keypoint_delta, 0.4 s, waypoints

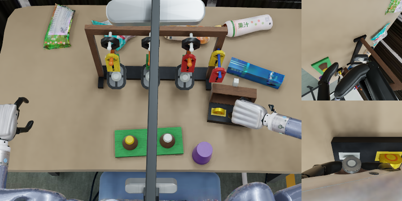R 316 1218 445, 8 95 29, -99 3 16, 32, tips -11 92 131, -25 113 151, -27 73 96, -43 81 86, -57 79 69. L -384 1102 407, 64 59 49, -15 -54 83, 56, tips 24 79 133, 44 124 147, 37 72 86, 53 78 76, 67 77 62. Camera 1278, 0 93 38, 100 0 0

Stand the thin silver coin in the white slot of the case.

R506502499487496515518496509t500500500i500500500m500500500 L500500500500498504501503496t500500500i500500500m500500500
